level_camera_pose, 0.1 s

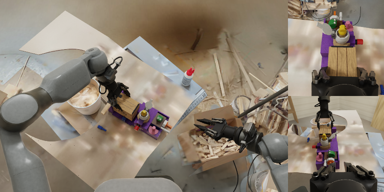R 236 928 329, -70 54 46, 55 0 83, 25. L -78 1009 452, 41 88 -25, -51 -1 -86, 71. Camera 1113, 1 90 44, 100 -1 0
R559732332430554546555500583025 L480752363541588475449499414071

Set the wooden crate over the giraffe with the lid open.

L480754363540588474449498414030
